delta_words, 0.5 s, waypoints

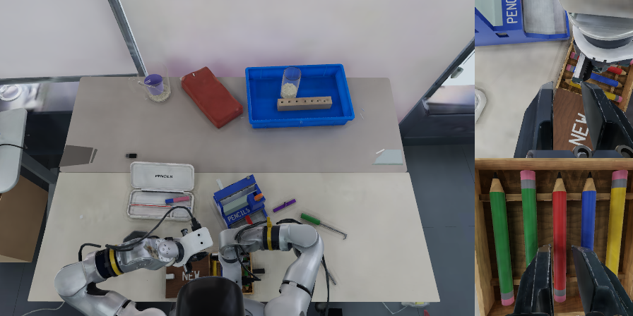R -22 1014 107, -3 95 -30, -100 -5 -7, 15. L -86 898 149, 53 82 21, 38 -1 -92, 21. Camera 1039, 0 91 42, 100 0 0

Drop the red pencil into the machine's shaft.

R down 6 near 4 tipnear 1 close 1 L right 0 tipaway 0 close 1
